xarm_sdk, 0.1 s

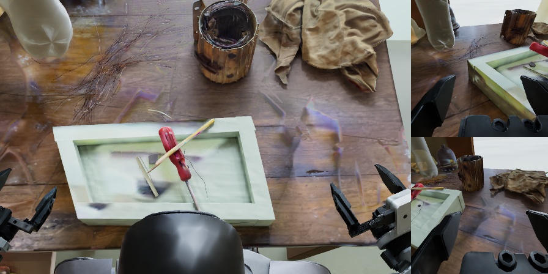R 177 -269 154, 88 40 -25, 40 -92 -4, 81. L 166 272 136, 89 -37 -27, -38 -93 4, 81. Camera -3 -7 857, 33 -2 -94, 1 -100 2
right.set_servo_cartesian([177.2, -269.1, 153.6, -170.2, -75.4, 14.0])
right.set_gripper_position(850)
left.set_servo_cartesian([165.7, 272.5, 135.7, 171.6, -74.3, -14.1])
left.set_gripper_position(850)

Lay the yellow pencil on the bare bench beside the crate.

right.set_servo_cartesian([179.1, -262.7, 152.8, -175.6, -74.6, 21.4])
